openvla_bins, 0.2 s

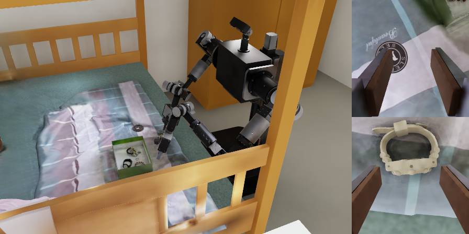R -62 90 2053, -27 87 42, -47 -50 73, 45. L -88 205 1664, -33 79 51, 16 -49 86, 30. Camera 1308, 0 -83 -56

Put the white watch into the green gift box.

122 133 128 128 121 123 211 128 128 128 128 128 128 99
